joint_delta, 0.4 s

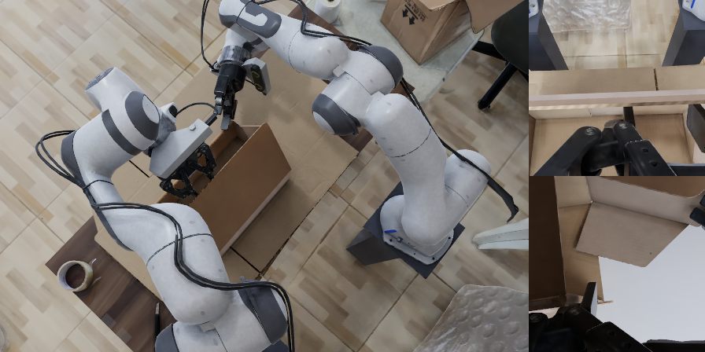R joints 0 55 -10 -77 72 56 -42, 556 -120 228, -50 86 8, 16 0 99, 87. L joints -22 23 1 -79 -17 62 -23, 427 49 354, -68 1 -73, 3 100 -2, 45. Camera 180 131 1375, 16 -18 -97, -75 -66 0

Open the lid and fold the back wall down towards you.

R502512499506496505491501 L459347481294485599439501
